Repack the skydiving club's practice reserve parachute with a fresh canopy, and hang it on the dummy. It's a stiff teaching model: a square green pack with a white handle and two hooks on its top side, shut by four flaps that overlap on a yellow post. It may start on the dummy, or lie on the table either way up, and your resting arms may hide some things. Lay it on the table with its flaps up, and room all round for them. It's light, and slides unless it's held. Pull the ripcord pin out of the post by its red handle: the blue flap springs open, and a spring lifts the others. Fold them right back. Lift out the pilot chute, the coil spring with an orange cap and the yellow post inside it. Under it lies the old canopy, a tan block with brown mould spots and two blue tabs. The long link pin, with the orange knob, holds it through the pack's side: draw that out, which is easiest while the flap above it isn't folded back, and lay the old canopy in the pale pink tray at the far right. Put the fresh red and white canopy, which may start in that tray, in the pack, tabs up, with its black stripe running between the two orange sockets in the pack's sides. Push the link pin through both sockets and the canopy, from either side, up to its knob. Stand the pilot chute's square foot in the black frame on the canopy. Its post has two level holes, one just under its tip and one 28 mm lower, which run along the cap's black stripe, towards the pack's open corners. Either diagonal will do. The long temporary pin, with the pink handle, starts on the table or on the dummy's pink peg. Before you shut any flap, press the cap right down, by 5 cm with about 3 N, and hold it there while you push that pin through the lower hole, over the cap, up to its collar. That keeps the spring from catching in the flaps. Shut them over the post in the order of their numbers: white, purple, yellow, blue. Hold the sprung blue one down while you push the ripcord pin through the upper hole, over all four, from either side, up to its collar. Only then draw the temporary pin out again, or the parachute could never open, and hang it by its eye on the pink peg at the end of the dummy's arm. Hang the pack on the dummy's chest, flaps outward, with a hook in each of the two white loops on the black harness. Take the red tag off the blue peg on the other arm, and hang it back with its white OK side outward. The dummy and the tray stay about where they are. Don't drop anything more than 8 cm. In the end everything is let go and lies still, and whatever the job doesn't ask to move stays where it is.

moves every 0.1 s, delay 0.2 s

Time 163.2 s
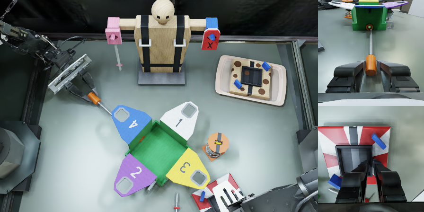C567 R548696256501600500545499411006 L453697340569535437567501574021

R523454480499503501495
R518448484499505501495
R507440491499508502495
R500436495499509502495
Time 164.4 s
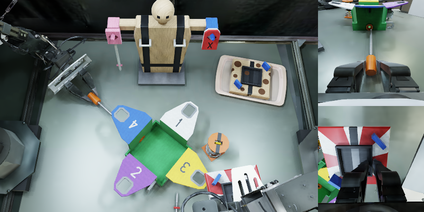C567 R545663258501600500513500401006 L453697340569535437567501574021

R464494524499517502495
R463494525499517502495
R466494524500516502495
R465494525500517502495
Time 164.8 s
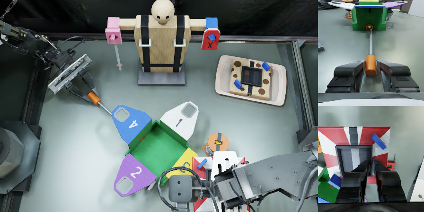C567 R534663266502600500495500400006 L453697340569535437567501574021

R463494525499518502495
R466494524499516502495
R466493526500516502495
R464492526500517502495
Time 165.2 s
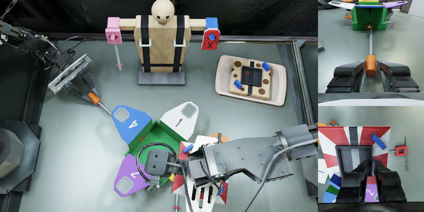C567 R523664273502600500477501403006 L453697340569535437567501574021

R467492524500516502495
R466492526500516503495
R464491527500517503495
R466491526500516503495
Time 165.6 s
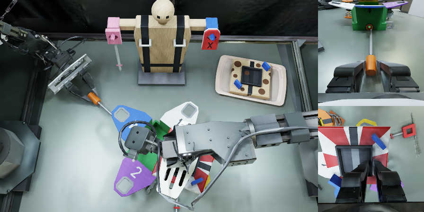C567 R513664281502600500460501408006 L453697340569535437567501574021

R470494524500515502495
R474495522500513503495
R478495519500511503495
R481494517500509503495
